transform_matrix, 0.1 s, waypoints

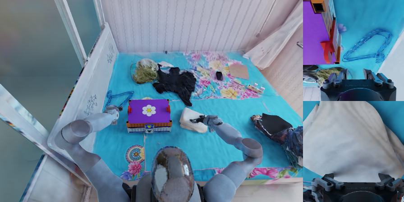R 711 -361 65, 67 28 -68, -39 92 0, 103. L 709 333 264, 79 2 -62, 0 100 2, 38. Camera -120 66 1236, 67 -1 -74, -2 -100 0
right matrix: -0.629 -0.388 0.674 0.711 -0.265 0.922 0.283 -0.361 -0.731 -0.001 -0.683 0.065; gripper: 0.103
left matrix: -0.617 -0.003 0.787 0.709 0.014 1.000 0.015 0.333 -0.787 0.020 -0.617 0.264; gripper: 0.038

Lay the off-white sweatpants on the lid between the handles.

right matrix: -0.630 -0.388 0.673 0.711 -0.266 0.922 0.282 -0.361 -0.730 -0.001 -0.684 0.061
left matrix: -0.621 -0.002 0.784 0.708 0.015 1.000 0.014 0.333 -0.783 0.020 -0.621 0.263; gripper: 0.039
